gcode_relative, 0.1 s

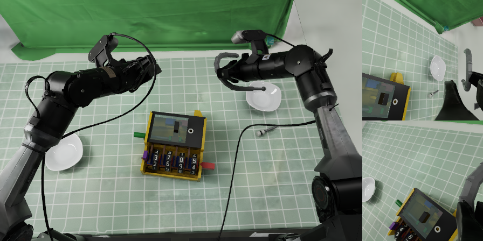R 424 -115 282, 38 62 -69, 48 -77 -43, 13. L 382 72 341, 61 -53 -59, 8 -70 71, 28. Camera -1 -1 860, 44 0 -90, 0 -100 0

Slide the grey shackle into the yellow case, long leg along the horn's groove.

T1 G91 G1 X-6.9 Y10.3 Z4.0 A1.0 B-0.6 C1.5 S0.0
T2 G91 G1 X0.0 Y-0.3 Z0.1 A0.0 B0.0 C0.0 S28.6
